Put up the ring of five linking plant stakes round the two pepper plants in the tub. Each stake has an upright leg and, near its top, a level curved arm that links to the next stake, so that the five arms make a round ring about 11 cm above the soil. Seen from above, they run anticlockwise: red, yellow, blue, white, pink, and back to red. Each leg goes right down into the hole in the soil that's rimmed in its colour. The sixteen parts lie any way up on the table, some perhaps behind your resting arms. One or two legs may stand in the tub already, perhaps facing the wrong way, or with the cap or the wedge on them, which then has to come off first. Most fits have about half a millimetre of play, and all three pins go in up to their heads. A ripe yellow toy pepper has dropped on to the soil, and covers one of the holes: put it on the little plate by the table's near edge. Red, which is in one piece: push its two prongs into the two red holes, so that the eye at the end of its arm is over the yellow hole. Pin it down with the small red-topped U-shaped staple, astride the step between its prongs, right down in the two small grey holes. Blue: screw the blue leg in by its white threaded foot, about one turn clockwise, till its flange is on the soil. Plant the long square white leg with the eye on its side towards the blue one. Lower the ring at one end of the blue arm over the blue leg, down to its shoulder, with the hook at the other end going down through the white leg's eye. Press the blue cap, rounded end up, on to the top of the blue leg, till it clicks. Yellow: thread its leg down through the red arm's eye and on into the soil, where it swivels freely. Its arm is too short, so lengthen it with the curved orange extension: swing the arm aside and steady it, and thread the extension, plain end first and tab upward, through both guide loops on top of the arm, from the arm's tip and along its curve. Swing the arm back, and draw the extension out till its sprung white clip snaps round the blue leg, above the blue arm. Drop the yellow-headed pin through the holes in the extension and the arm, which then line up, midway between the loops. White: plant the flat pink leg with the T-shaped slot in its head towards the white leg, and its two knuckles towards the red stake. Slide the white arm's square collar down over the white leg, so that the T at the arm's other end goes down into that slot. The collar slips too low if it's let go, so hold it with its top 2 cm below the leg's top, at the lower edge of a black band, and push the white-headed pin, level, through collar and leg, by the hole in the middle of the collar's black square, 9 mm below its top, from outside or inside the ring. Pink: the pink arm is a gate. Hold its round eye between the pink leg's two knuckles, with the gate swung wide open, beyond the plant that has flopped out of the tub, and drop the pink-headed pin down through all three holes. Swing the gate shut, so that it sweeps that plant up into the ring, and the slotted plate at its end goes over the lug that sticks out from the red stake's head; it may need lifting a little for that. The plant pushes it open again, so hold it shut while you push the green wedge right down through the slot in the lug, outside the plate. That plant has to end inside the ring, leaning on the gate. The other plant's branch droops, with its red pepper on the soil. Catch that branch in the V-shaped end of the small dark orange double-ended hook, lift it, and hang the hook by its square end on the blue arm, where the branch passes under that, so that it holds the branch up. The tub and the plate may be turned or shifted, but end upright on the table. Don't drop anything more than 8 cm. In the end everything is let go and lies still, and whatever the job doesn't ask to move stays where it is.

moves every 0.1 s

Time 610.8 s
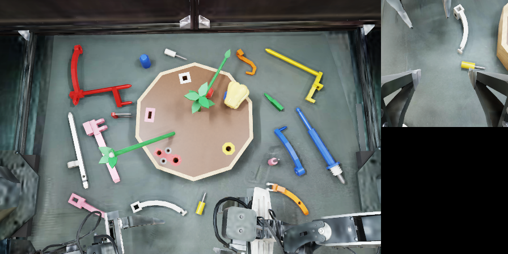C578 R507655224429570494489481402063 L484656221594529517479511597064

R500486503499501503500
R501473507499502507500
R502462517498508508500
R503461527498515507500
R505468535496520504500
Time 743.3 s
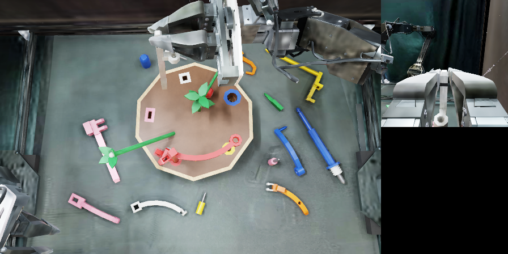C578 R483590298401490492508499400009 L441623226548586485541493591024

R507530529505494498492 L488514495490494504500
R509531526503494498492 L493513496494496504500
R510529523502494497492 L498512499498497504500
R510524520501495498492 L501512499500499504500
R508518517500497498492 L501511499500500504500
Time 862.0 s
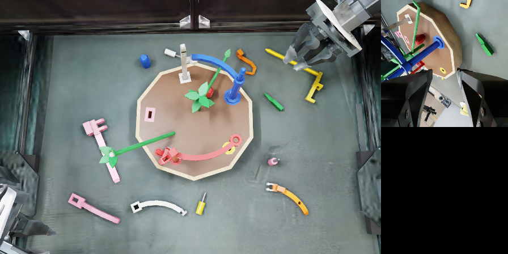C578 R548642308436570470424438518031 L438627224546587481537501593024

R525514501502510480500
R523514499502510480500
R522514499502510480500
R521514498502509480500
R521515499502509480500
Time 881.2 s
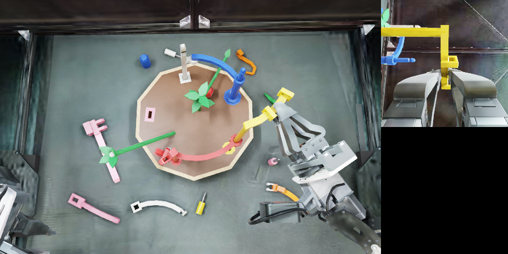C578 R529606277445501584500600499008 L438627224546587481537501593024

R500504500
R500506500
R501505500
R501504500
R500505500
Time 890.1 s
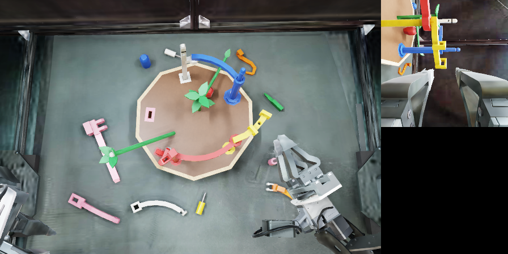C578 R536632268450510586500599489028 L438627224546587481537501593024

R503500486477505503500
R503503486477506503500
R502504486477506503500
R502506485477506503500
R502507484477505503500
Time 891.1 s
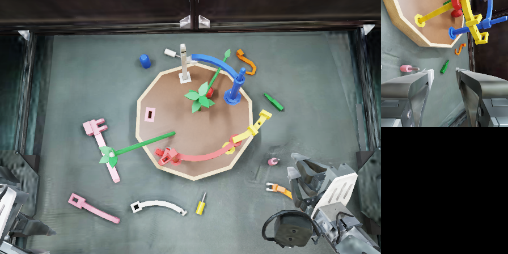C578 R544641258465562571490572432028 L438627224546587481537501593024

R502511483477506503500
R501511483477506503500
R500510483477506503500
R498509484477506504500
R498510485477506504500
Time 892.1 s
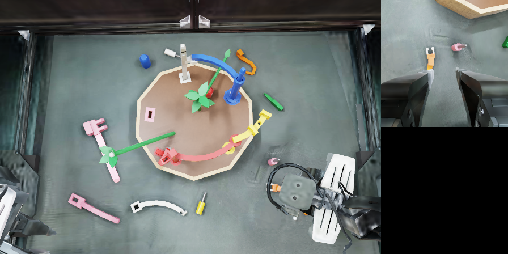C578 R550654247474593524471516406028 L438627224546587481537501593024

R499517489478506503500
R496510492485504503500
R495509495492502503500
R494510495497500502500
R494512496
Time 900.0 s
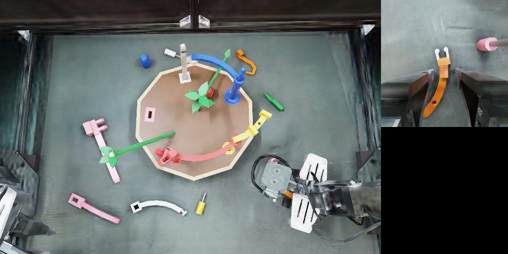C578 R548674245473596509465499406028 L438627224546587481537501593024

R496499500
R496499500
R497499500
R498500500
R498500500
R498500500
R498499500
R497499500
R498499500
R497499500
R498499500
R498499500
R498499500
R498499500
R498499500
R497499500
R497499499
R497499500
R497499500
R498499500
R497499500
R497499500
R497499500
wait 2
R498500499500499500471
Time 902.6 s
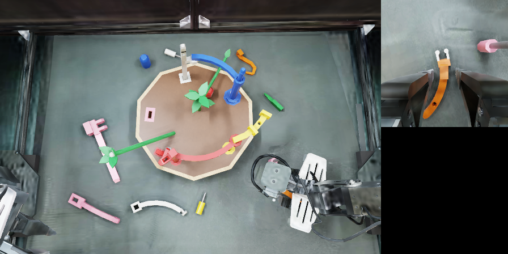C578 R547674245473596508466499406022 L438627224546587481537501593024

R497499500500499501471
R498499499500499501484
R498499499500500501490
R498499499499500501490
R498499499499500501490
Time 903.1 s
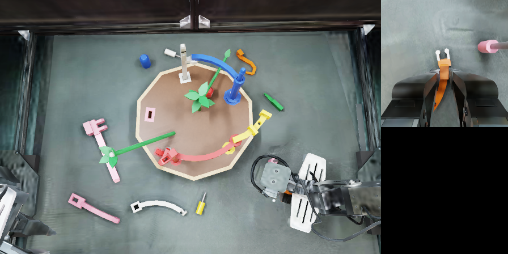C578 R547674245473596508466498406010 L438627224546587481537501593024

R498499500
hold
R498499500
R498499500
R498499500
R498498500
hold
R498499499
hold
R498499500
R498499499
hold
R498499499
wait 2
R500491499
R501482499
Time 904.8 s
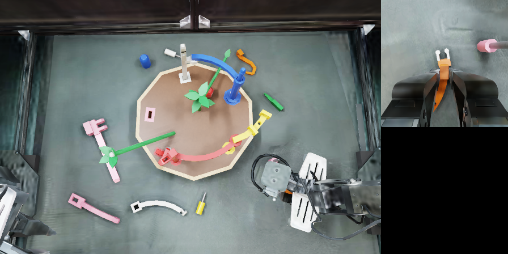C578 R548673245473596508466498406010 L438627224546587481537501593024

R501475499
R499473498499500501490
R498467500
R498460502
R499450508500503502490
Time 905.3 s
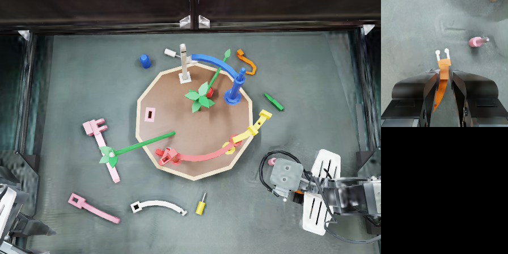C578 R550661245474596507466498406010 L438627224546587481537501593024

R501443513500506501490
R505440519500510501490
R507438522500512501490
R508439526500513501490
R509440527501514501490
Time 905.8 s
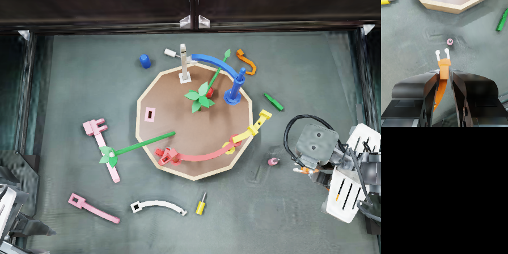C578 R553637254476596511451498413010 L438627224546587481537501593024

R507443533501516501490
R505445537500518501490
R497457540500518501490
R492469540500517501490
R489479537501514500490
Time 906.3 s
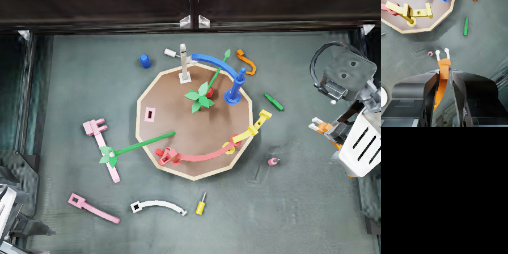C578 R554620270480596517431498428010 L438627224546587481537501593024

R484487536501513500490
R480494537501513500490
R478497537500513501490
R477501537501512501490
R476504537501511502490
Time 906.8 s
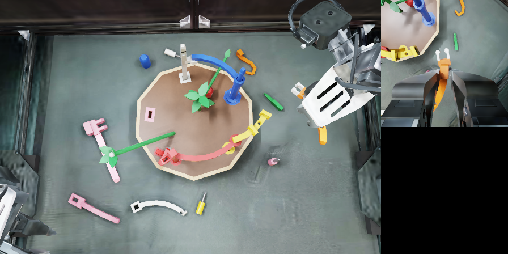C578 R546620285485597520418499442010 L438627224546587481537501593024

R475506536501510501490
R476508535502511501490
R478509533502510501490
R480507528502509502490
R484505524502507502490
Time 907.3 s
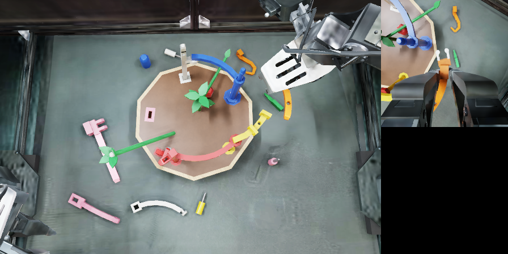C578 R537627297488597521411499454010 L438627224546587481537501593024

R488504518502505502490
R491504513502503502490
R492503511
R494502510
R494501509
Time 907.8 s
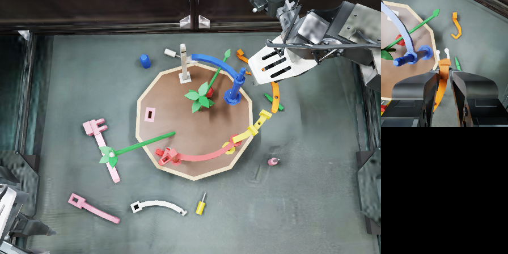C578 R534631301489597522410499457010 L438627224546587481537501593024

R495500508
R495501508
R496500508
R496498507
R498496505
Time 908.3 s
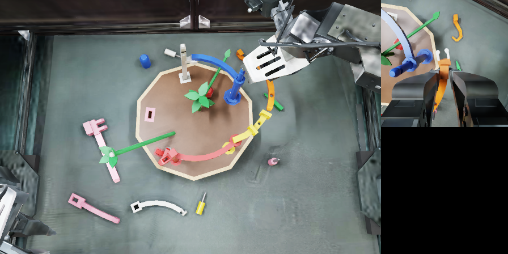C578 R533634303489597522409499457010 L438627224546587481537501593024

R499495504
R498494504
R498494503
R499493504
R499494503
R499493503
R498493503
R498493503
R498493503
R499493503
R498493503
R499494503
R499494503
R499494503
R498494503
R498493503
R498493503
R499494503
R498494502
R499494502
R499495502
R499495501
R499495501
R499495501
R500495501501502501490
R500495500502503501490
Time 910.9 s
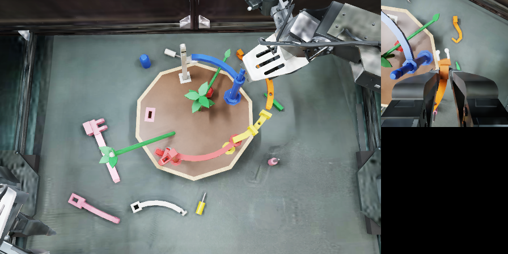C578 R533633304489597523409499459010 L438627224546587481537501593024

R500496499
R499496499
R499496499
R499496498
R499495498
R499496498
R499496498
R499496498
R499496498
R499496498
R499496498
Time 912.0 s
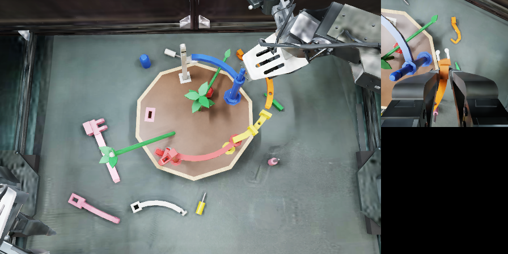C578 R533633304489596524408499460010 L438627224546587481537501593024

R500497499
R500498499
hold
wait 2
R501499498500502500490
R502499496499504500490
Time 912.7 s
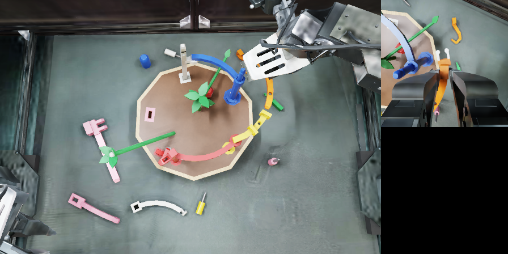C578 R533632304488596525408498462010 L438627224546587481537501593024

R502499497
R502500498
hold
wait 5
R501501498500502500490
R501501496500504500490
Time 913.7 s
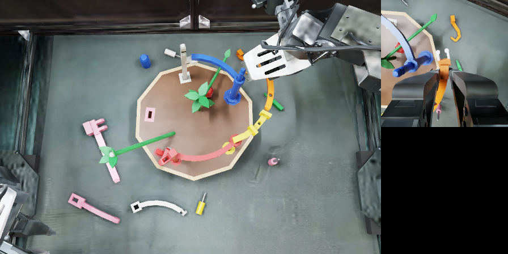C578 R533632303489596524406498465010 L438627224546587481537501593024

R502501495500505500490
R503502495500505499490
R504503495500505499490
R503502494500505499490
R503502494500505499490
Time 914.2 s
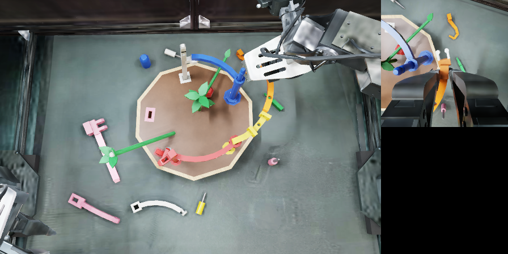C578 R534631302491596526404498473010 L438627224546587481537501593024

R502503492500505499490
R501503491499505499490
R500500500500500500490
R500500500500500500490
hold
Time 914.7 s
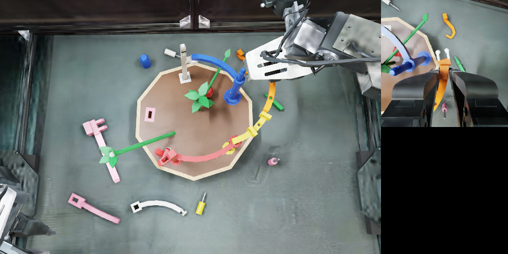C578 R535631301493596527402499478010 L438627224546587481537501593024

hold
hold
R498501499500497500490
R497501501500495500490
R496502502499492500490
R496503502499492500490
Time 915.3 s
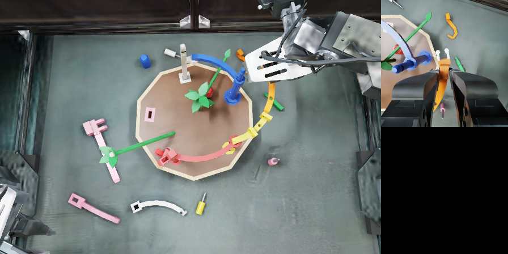C578 R534631301491596526404499472010 L438627224546587481537501593024

R496504503499492500490
R496504505499493500490
R498504505499496500490
R499504505
R499503505
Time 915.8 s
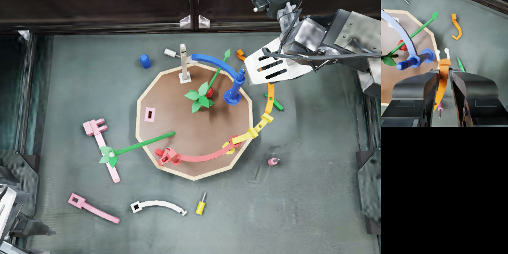C578 R533631301488596525406498465010 L438627224546587481537501593024

R500503505
R500503505
R500504505
R500503505
R500503505
R500503505
R500504505
R500503505
R500503505
R500503505
R500504505
R500504505
R499502504
R499502503
R499502503
R499502503
R499502503
R499502503
R499502503
R499501503
R499502503
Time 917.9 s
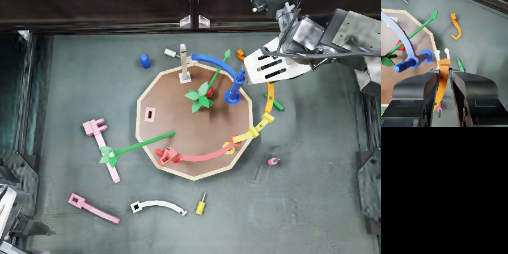C578 R533632301489596524406498465010 L438627224546587481537501593024

R499500503
R499500503
R500500502
R499500503
R500500502
R499500505501497500490
R498500507501495500490
R497500509500494501490
R497500510500494501490
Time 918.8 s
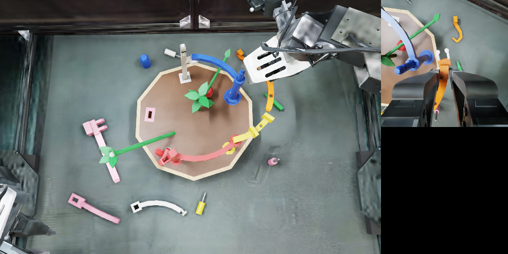C578 R533632303487596524409498459010 L438627224546587481537501593024

R500499506500499501490
R503500502500503500490
R504500499500504500490
R506500498500505500490
R509500497500505500490
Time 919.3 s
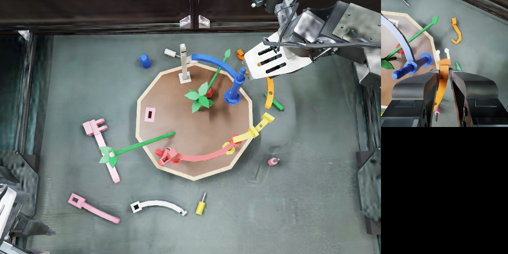C578 R533632304487596525408498462010 L438627224546587481537501593024

R510500495500505500490
R509499494500507499490
R507500492500508499490
R506501493500505499490
R503500494
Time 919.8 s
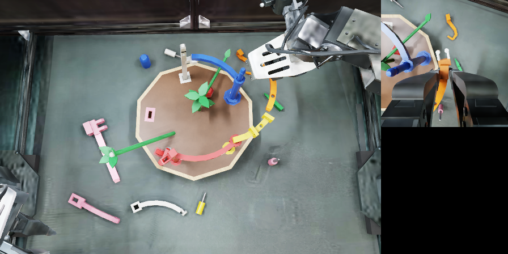C578 R535632302490596525404497471010 L438627224546587481537501593024

R503501496
R503500497
R503500497
R503500497
R503501497
R503500497
R503500497
R503501497
R503501497
R503500498
R503500498
R502500497
R503500498
R502500497
R503500498
R503500498
R503501497
R503501497
R503501497
R503500498
R503500498
R503500498
R503500498
R503500498
R502500498
R501501498
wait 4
R501500498501501500490
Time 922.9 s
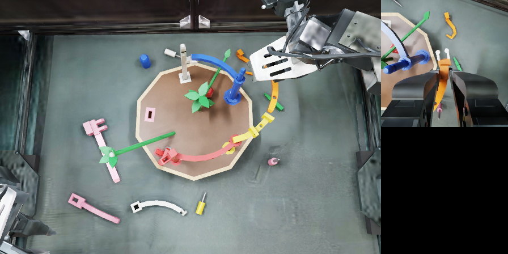C578 R536632302490596525404498471010 L438627224546587481537501593024

R502499497501502501490
R501499498
hold
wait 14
R501501499
R500500498500502500490
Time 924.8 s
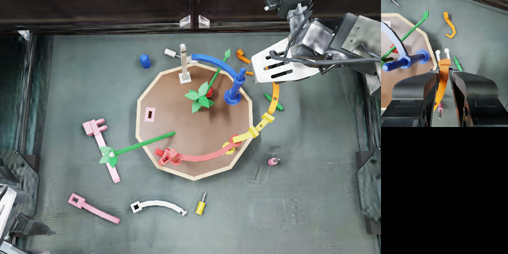C578 R537632301490596526404497473010 L438627224546587481537501593024

R500500497500503500490
R501500496500503500490
R501499496500503500490
R502500496500503500490
R502500496500503500490
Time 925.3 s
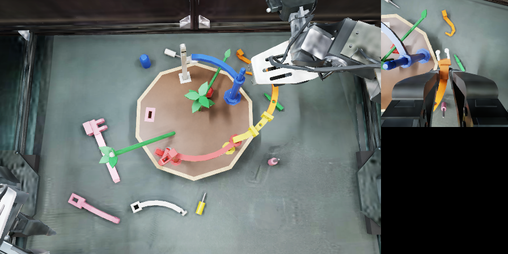C578 R537632300491596527402497478010 L438627224546587481537501593024

R502500497500503500490
R502500497500504499490
R502499496500504499490
R501500495499504499490
R500500494499503500490
